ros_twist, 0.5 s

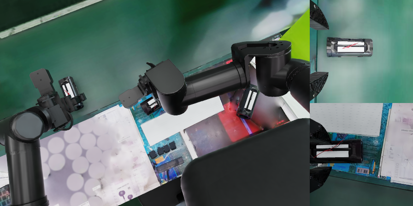R 352 -24 104, 1 -1 -100, 99 11 1, 44. L 467 284 134, 37 -1 -93, -3 -100 0, 80. Camera 158 75 978, 19 -9 -98, -44 -90 0

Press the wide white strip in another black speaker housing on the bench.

right_twist: {linear: {x: -0.004, y: 0.001, z: -0.056}, angular: {x: 0.00, y: 0.00, z: 0.03}}
right_gripper: {position: 0.000}
left_twist: {linear: {x: 0.000, y: 0.000, z: 0.000}, angular: {x: 0.00, y: 0.00, z: 0.00}}
left_gripper: {position: 0.081}
